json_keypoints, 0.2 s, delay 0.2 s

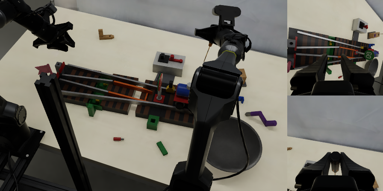R 514 -196 249, 80 37 -48, 35 -93 -14, 19. L 292 247 207, 40 -43 -81, 28 -78 56, 28. Camera -360 -317 960, 57 25 -78, 40 -92 0
{"right": {"points": [418.3, -240.3, 306.4, 506.9, -177.6, 251.6, 520.6, -213.6, 246.4]}, "left": {"points": [243.4, 298.6, 303.9, 298.1, 228.0, 220.3, 284.9, 265.6, 193.6]}}

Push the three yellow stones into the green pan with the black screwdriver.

{"right": {"points": [436.0, -297.4, 302.1, 525.0, -239.2, 245.5, 533.6, -257.1, 244.0]}, "left": {"points": [243.5, 298.7, 304.0, 298.2, 227.9, 220.4, 284.8, 265.7, 193.6]}}
